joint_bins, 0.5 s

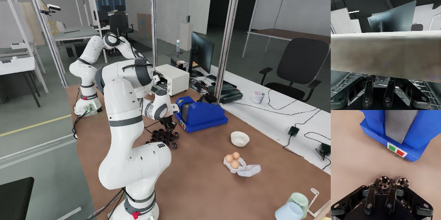R joints 85 29 -33 -131 35 169 0, 402 -106 43, 26 12 -96, 42 -91 0, 43. L joints 29 45 -34 -115 156 123 -146, 749 540 88, 91 30 -30, 31 -95 0, 43. Camera -126 -927 853, 43 71 -55, 86 -52 0

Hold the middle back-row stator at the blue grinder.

127 130 130 128 130 131 127 162 128 127 128 127 127 128 128 8
